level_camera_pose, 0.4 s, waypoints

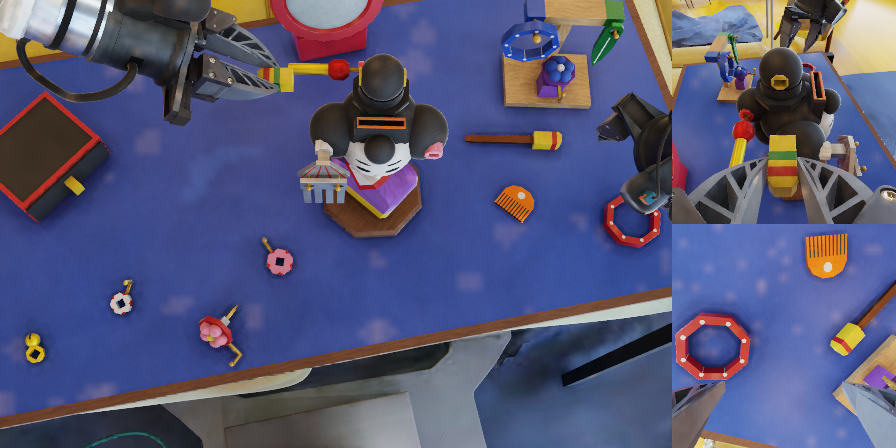R 335 734 337, -7 96 28, -66 -25 70, 76. L -67 597 366, 82 57 0, 1 -1 -100, 17. Camera 1036, 0 94 34, 100 0 0
R584683334493596528434475570076 L483649341582557500501499400017

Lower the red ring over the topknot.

R593694327479597488447499585077 L483649341582557500501499400000
